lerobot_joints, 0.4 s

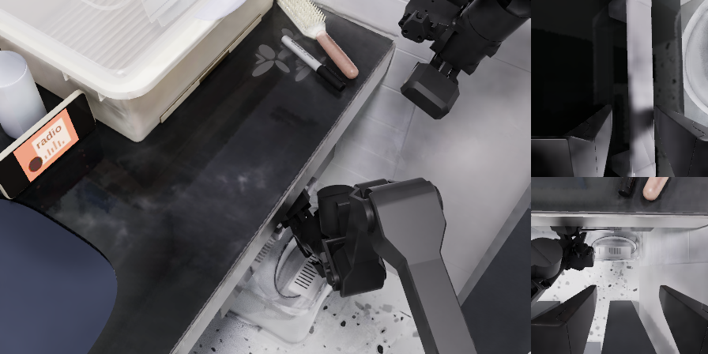R joints 7 71 47 -46 3 7, 265 -205 434, 36 -1 -93, 0 -100 2, 48. L joints -44 171 77 59 -15 65, 401 -95 110, 74 -36 -56, -60 2 -80, 33. Camera 142 396 1053, 30 -47 -83, -85 -53 0
{"right_j1.pos": 7.4, "right_j2.pos": 70.9, "right_j3.pos": 47.1, "right_j4.pos": -45.6, "right_j5.pos": 3.5, "right_j6.pos": 7.0, "right_grip.pos": 56, "left_j1.pos": -44.3, "left_j2.pos": 171.0, "left_j3.pos": 76.9, "left_j4.pos": 58.5, "left_j5.pos": -14.8, "left_j6.pos": 65.1, "left_grip.pos": 38}

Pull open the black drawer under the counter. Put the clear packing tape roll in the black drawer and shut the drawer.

{"right_j1.pos": 7.4, "right_j2.pos": 70.9, "right_j3.pos": 47.1, "right_j4.pos": -45.6, "right_j5.pos": 3.5, "right_j6.pos": 7.0, "right_grip.pos": 57, "left_j1.pos": -43.3, "left_j2.pos": 171.4, "left_j3.pos": 78.6, "left_j4.pos": 57.1, "left_j5.pos": -13.9, "left_j6.pos": 66.0, "left_grip.pos": 38}
